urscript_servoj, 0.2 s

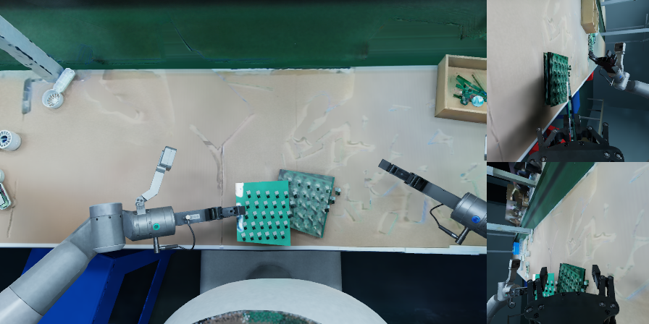R joints -21 98 -43 -111 126 -4 42, 295 -250 105, 58 72 -38, 3 -48 -87, 69. L joints 23 62 23 -117 -106 39 -12, 212 64 92, 14 -92 -36, 1 -36 93, 8. Camera 162 1 853, 20 7 -98, 0 -100 -7
servoj([-0.3705, 1.7062, -0.7558, -1.9358, 2.2016, -0.0723, 0.7285]) # right
rq_move(4) # right
servoj([0.4045, 1.0778, 0.4042, -2.0503, -1.8583, 0.6795, -0.2098]) # left
rq_move(227) # left

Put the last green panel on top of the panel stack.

rq_move(0) # right
servoj([0.0965, 0.8694, 0.5479, -1.9416, -1.8647, 0.9001, -0.0734]) # left
rq_move(255) # left
